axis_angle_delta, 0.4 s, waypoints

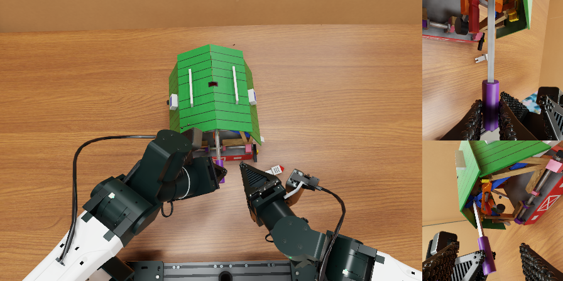R 201 -40 211, 83 46 -33, -28 -18 -94, 60. L 209 17 208, 29 -67 -69, 3 -71 70, 16. Camera 67 33 789, 35 0 -94, -2 -100 0

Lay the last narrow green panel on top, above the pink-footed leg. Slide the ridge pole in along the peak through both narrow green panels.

right position: 0.0 0.0 0.0; rotation: 0.67 0.74 0.05 0.1; gripper: 6.0
left position: 1.1 0.1 -0.1; rotation: 0.00 -0.09 -1.00 0.6; gripper: 0.0
